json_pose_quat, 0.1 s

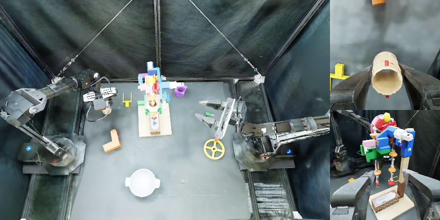R 75 -153 354, 41 91 0, 91 -40 2, 43. L 219 274 81, -27 -5 -96, -27 96 2, 39. Camera -251 -6 1043, 43 -2 -90, -2 -100 2
{"right": {"position": [0.075, -0.153, 0.354], "rotation": [0.379, -0.588, -0.393, -0.597], "gripper": 0.043}, "left": {"position": [0.219, 0.274, 0.081], "rotation": [0.139, 0.136, -0.981, 0.008], "gripper": 0.039}}

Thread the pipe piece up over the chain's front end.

{"right": {"rotation": [0.378, -0.588, -0.393, -0.597]}, "left": {"position": [0.222, 0.273, 0.087], "rotation": [0.128, 0.139, -0.982, 0.015], "gripper": 0.027}}
